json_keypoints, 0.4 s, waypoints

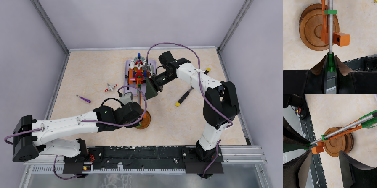R 263 -28 164, -22 83 -52, 69 -24 -68, 54. L 146 19 125, 50 -35 -79, 0 -92 40, 12. Camera -114 -18 855, 49 2 -87, 0 -100 -2
{"right": {"points": [290.3, -127.0, 226.2, 237.8, -18.8, 189.7, 289.0, -36.8, 138.8]}, "left": {"points": [85.7, 60.8, 219.7, 146.2, 4.8, 131.1, 146.2, 34.0, 118.4]}}

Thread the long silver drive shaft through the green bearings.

{"right": {"points": [290.4, -127.0, 226.2, 238.3, -19.0, 189.3, 288.5, -36.7, 139.2]}, "left": {"points": [90.6, 61.4, 220.1, 150.7, 10.2, 129.2, 150.8, 28.5, 121.1]}}
